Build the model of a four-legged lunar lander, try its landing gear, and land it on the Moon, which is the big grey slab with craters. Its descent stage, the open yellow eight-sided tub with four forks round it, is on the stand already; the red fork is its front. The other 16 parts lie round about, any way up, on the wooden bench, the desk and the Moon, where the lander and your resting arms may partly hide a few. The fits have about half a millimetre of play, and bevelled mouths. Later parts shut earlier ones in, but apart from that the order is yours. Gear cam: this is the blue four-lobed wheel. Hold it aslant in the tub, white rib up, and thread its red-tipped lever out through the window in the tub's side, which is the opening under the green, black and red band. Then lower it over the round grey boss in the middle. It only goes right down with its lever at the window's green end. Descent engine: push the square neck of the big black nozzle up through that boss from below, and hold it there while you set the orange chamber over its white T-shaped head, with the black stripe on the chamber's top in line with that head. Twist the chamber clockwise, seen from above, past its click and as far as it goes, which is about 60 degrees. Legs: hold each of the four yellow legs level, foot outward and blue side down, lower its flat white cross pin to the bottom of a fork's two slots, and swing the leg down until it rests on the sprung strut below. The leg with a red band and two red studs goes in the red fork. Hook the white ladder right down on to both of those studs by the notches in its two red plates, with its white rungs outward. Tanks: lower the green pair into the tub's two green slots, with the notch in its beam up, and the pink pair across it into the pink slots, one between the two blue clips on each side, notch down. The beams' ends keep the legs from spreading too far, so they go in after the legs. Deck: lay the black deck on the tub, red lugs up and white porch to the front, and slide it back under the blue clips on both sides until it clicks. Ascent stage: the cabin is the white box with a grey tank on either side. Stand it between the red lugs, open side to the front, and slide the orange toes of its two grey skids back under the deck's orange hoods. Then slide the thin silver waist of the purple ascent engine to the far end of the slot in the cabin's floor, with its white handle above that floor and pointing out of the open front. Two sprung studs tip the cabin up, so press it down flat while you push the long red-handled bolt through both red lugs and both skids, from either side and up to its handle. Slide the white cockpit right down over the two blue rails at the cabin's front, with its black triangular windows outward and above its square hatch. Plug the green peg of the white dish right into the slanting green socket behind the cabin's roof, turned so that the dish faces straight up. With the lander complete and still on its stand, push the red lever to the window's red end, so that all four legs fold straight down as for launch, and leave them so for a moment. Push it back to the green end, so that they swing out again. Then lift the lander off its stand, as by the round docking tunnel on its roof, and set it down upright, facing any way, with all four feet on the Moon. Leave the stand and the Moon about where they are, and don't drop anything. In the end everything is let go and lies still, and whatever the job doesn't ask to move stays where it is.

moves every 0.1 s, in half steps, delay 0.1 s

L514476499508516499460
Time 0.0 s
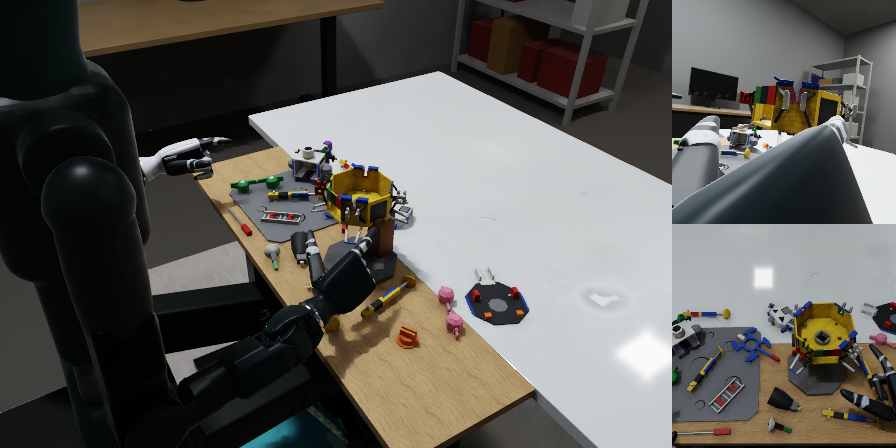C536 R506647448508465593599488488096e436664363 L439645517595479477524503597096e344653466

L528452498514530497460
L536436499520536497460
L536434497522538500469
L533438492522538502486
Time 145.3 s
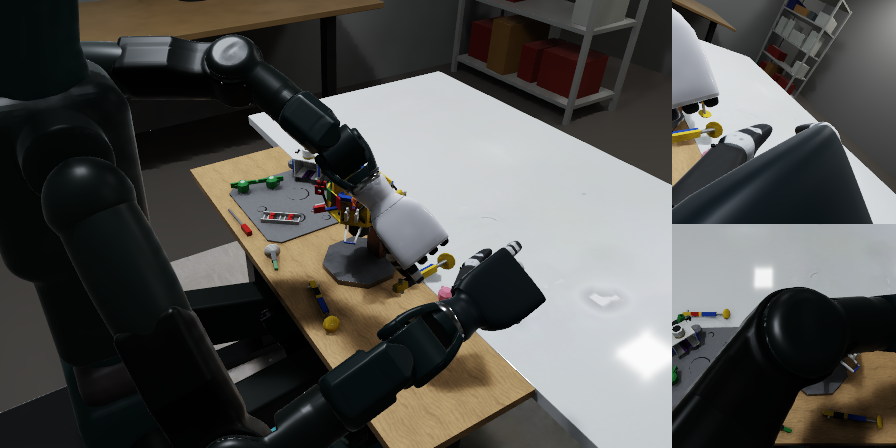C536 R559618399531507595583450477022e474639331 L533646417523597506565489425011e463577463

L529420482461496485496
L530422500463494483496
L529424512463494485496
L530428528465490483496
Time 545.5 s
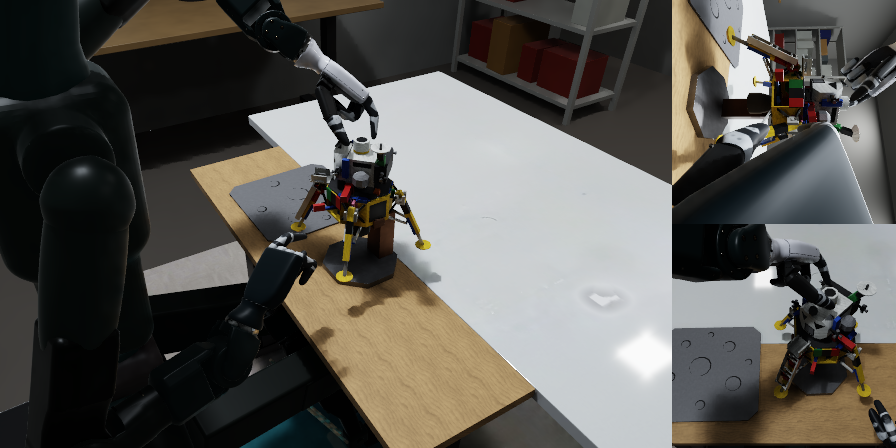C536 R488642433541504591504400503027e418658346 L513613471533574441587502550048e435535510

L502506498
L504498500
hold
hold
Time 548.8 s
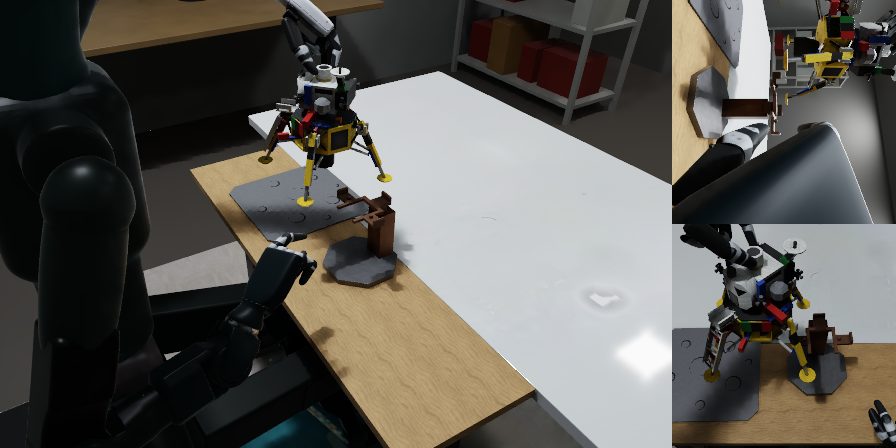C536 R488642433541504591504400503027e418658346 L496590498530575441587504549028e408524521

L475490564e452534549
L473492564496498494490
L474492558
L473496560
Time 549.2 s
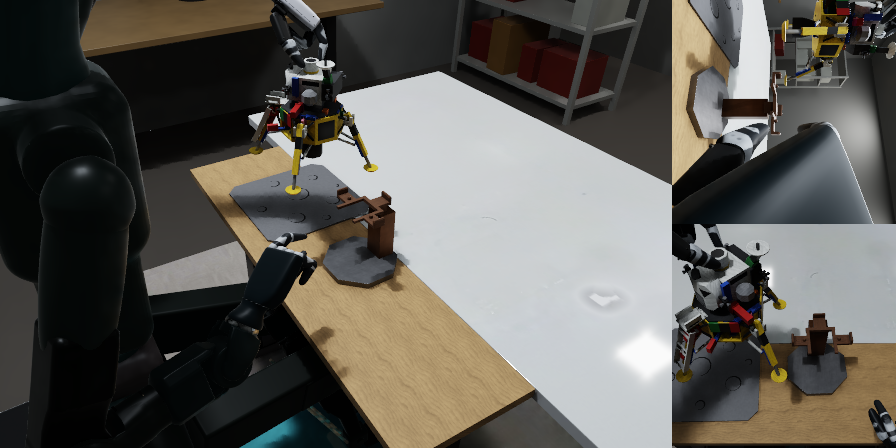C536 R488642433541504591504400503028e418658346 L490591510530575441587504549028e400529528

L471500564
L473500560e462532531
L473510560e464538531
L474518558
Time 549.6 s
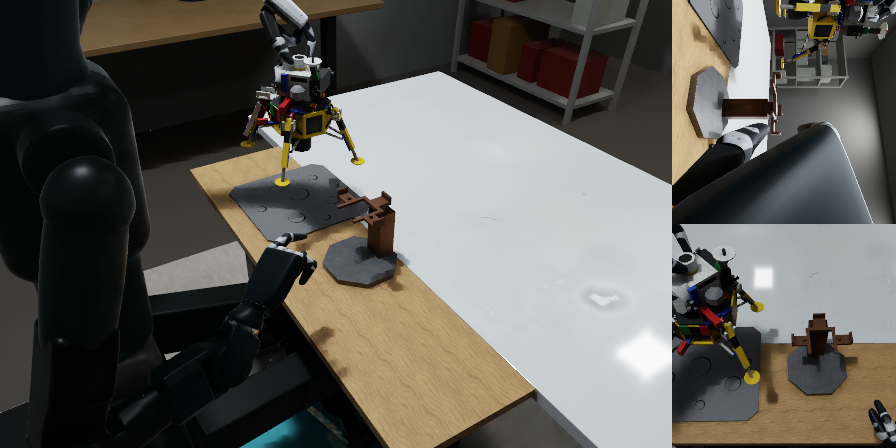C536 R488642433541504591504400503028e418658346 L483594521530576442587503549028e394533533

L479516547
L483532537
L488548529
L492534521e488540521
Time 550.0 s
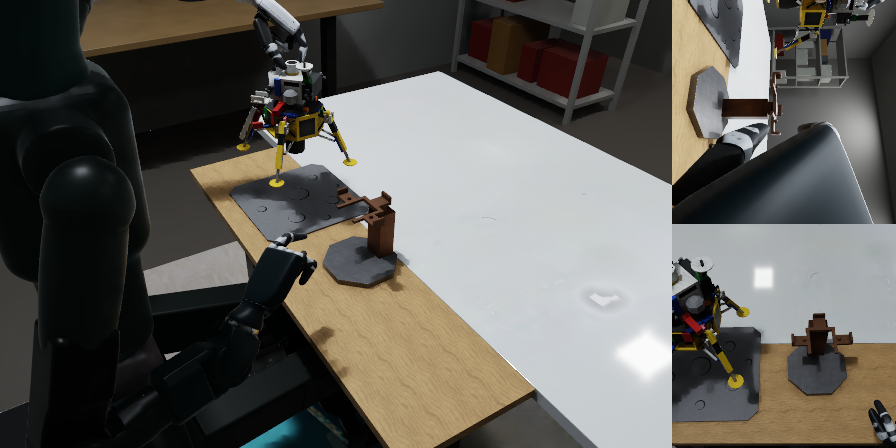C536 R488642433541504591504400503028e418658346 L479600529531575441587503549028e390539537

L495540514e492544521
L502548506
L502560502
L500556500
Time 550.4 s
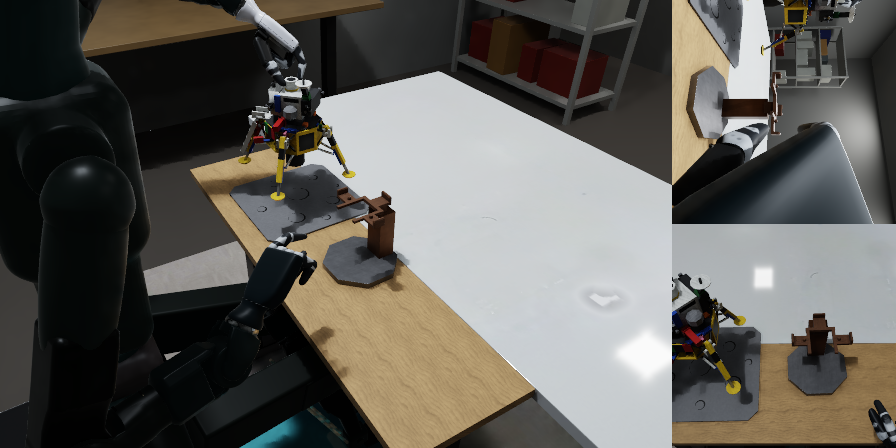C536 R488642433541504591504400503028e418658346 L478611532532575442587502550028e390546541

L502542498e503538514
L504518494e497530510
L506512496
L504512498
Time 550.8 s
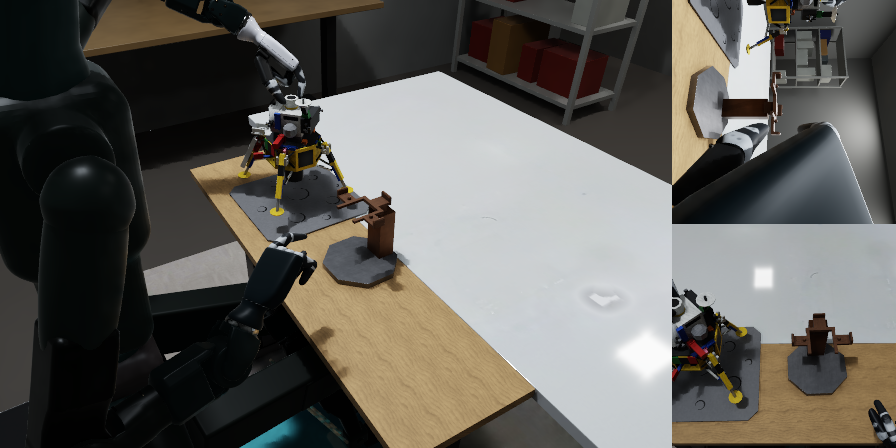C536 R488642433541504591504400503028e418658346 L478620531531575441587504550028e391552543

L506512500
L506508500
L506506498
L508504499e496520506
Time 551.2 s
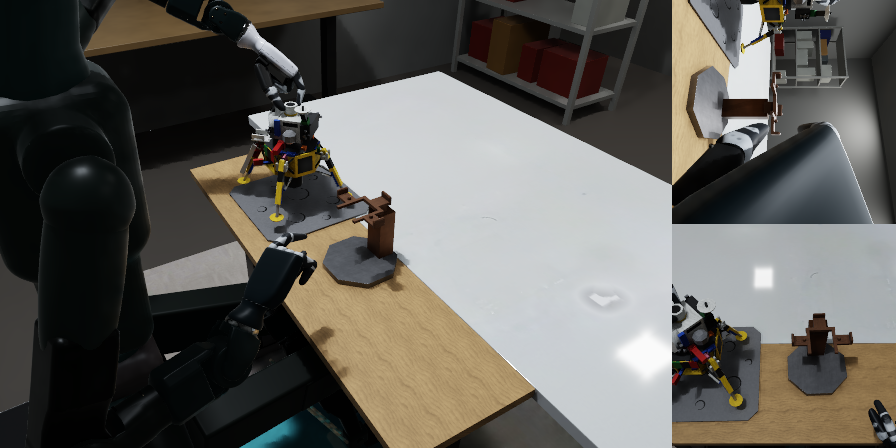C536 R488642433541504591504400503028e418658346 L477624532531575441586504550028e391554543

L508502501e495522508
L506504498
hold
L506494502
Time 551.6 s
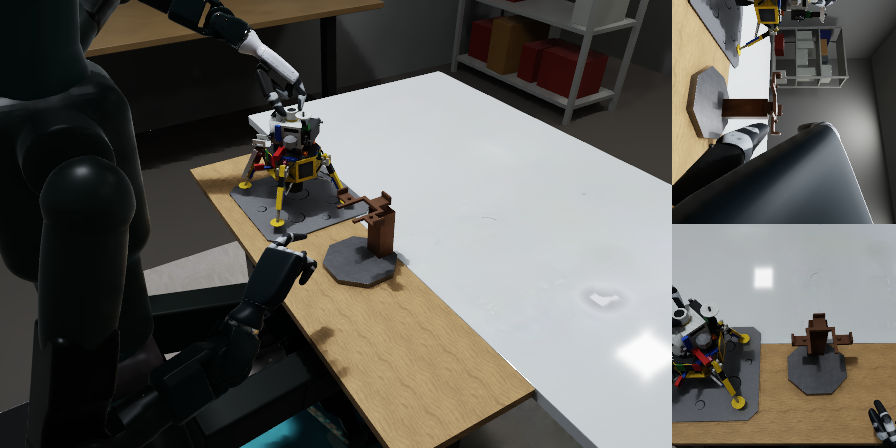C536 R488642433541504591504400503028e418658346 L477627531531575441587504550028e391557544

L508486503
L510484503
L508488501
L504490502
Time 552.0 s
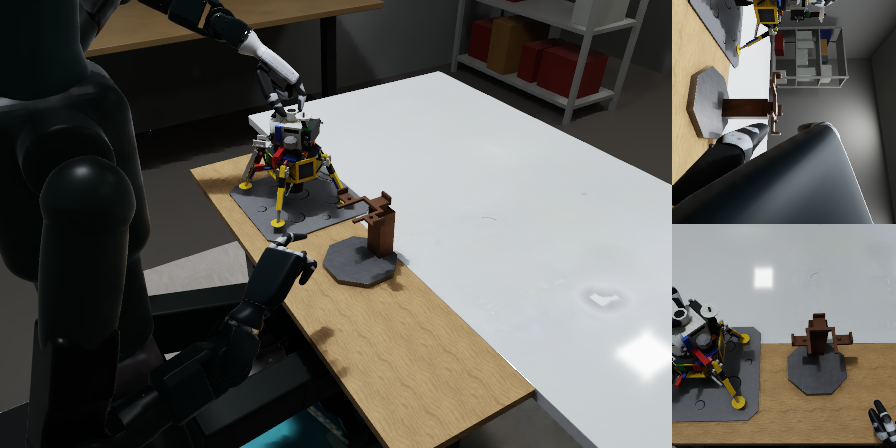C536 R488642433541504591504400503028e418658346 L478627531531574441587503550028e391557544

L502494502
L502496502
hold
hold
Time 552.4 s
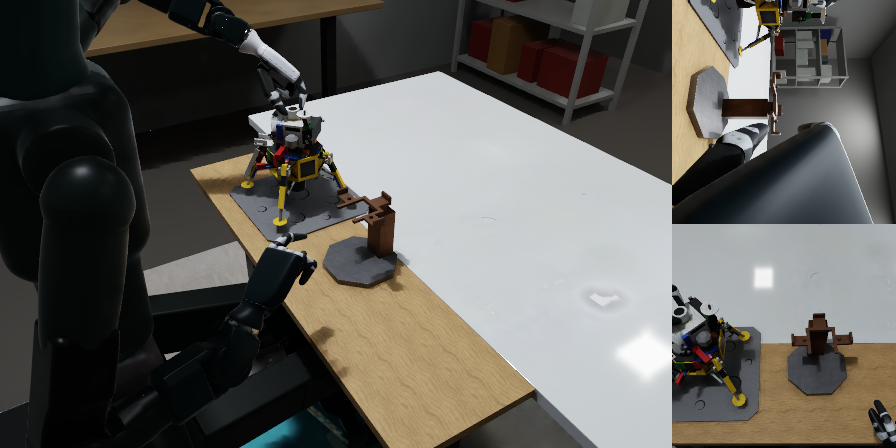C536 R488642433541504591504400503028e418658346 L478626531532574441587502550028e391557544

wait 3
L500506500
L500512500
L500516500
L500520498
L500520496
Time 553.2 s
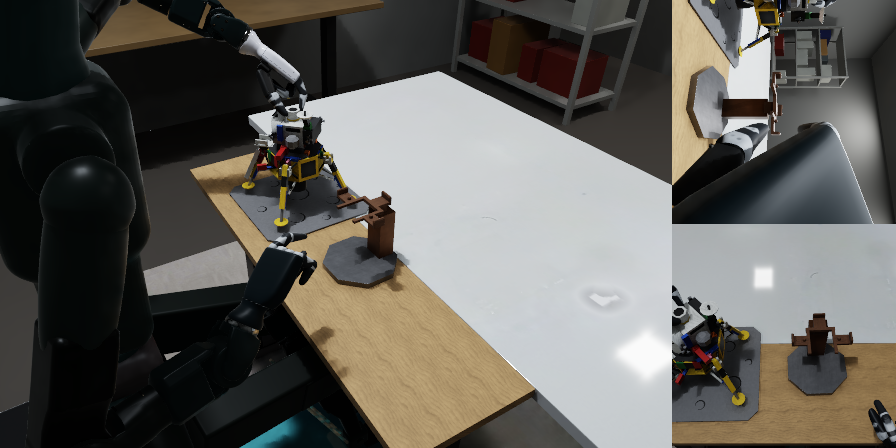C536 R488642433541504591504400503028e418658346 L478627532533574442587501550028e391558544

L500520498
L498520496e500520504
L498522498e498522504
L498518496
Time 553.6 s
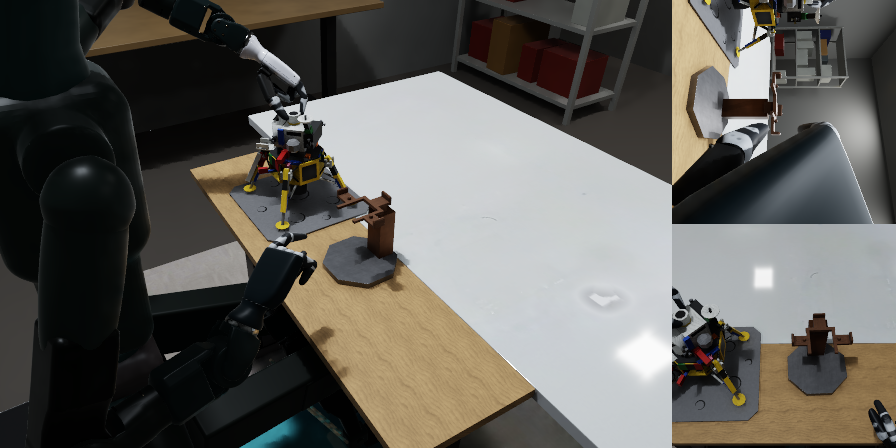C536 R488642433541504591504400503028e418658346 L479629532533574442587501550028e391560545

L496514496
L498508498
L498508498
L498508498
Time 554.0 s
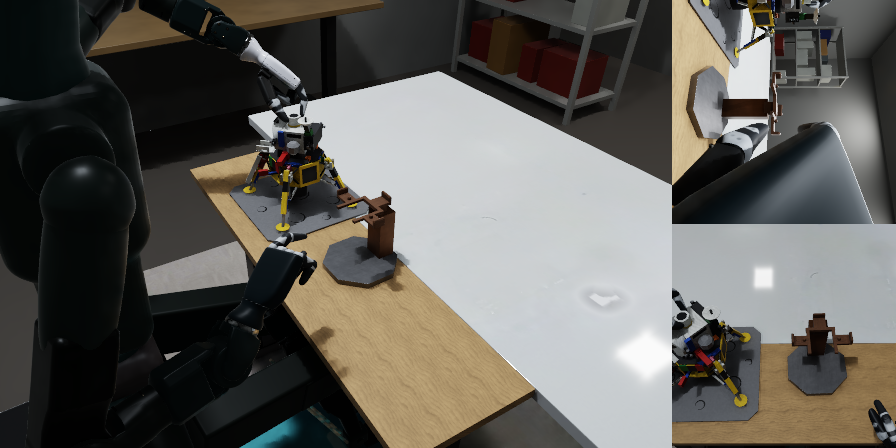C536 R488642433541504591504400503028e418658346 L479630532533574441587501550028e391561545

L496508498
L496506500
L498506498
L498504498
L498504500
L498504500
hold
L500502500500498500537
L500500500500500500537
L500500500500500500522
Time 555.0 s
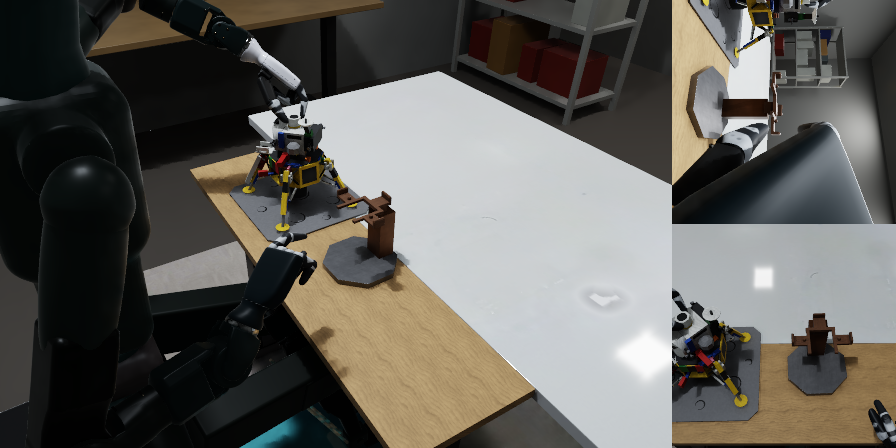C536 R488642433541504591504400503028e418658346 L479630532533574441586501550039e391561545

L498502502500500502506
L491488511
L486474523
L484462527
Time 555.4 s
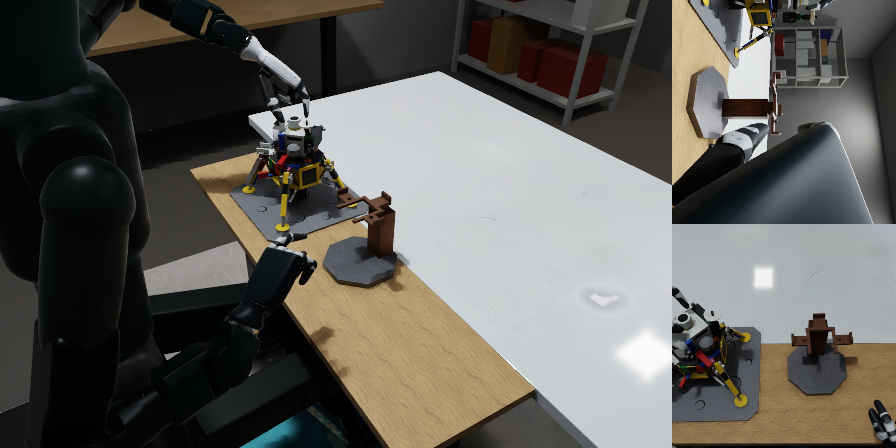C536 R488642433541504591504400503028e418658346 L478629532532574441587501549050e391561545

L480456531
L471448510e450488500
L463444491e438486499
L457442479
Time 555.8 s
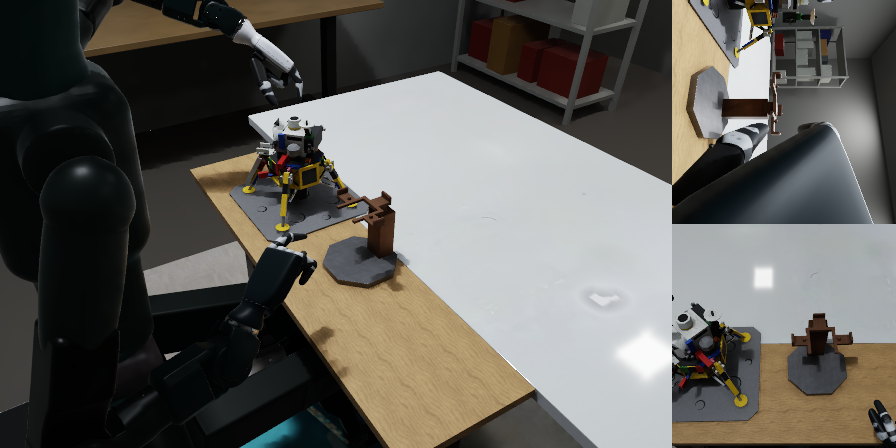C536 R488642433541504591504400503028e418658346 L474620535533574441587501550050e385558545

L454446475
L473462484
L490482495
L496498502
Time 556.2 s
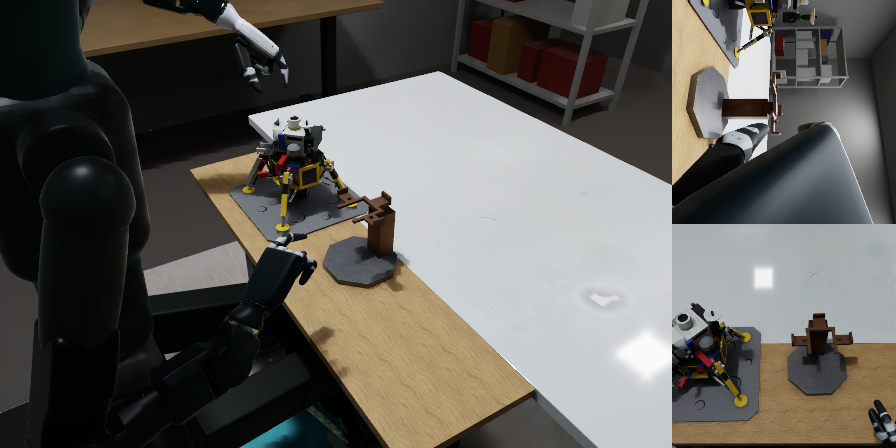C536 R488642433541504591504400503028e418658346 L468612531533574442587500550050e376555544

L496502500
L496502500
L496502500
L496502502
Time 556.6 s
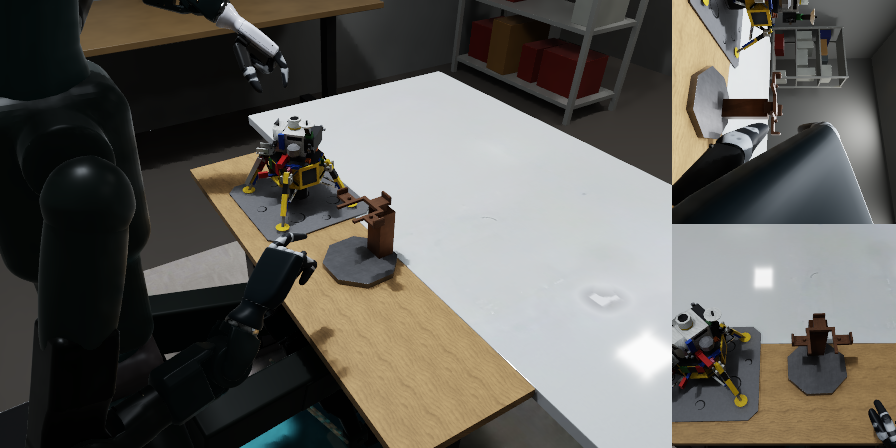C536 R488642433541504591504400503028e418658346 L468612531533574442587500550050e376555544

hold
hold
hold
hold
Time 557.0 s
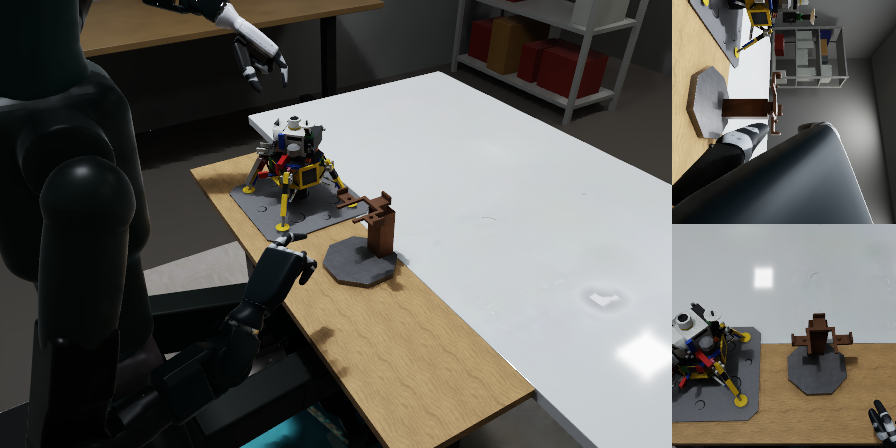C536 R488642433541504591504400503028e418658346 L468612531533574441587501550050e376555544

hold
hold
hold
hold
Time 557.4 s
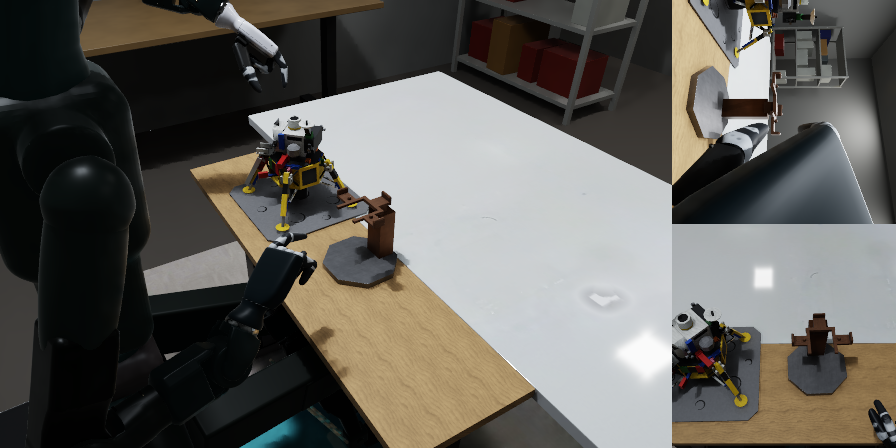C536 R488642433541504591504400503028e418658346 L468612531533574441587501550050e376555544

done
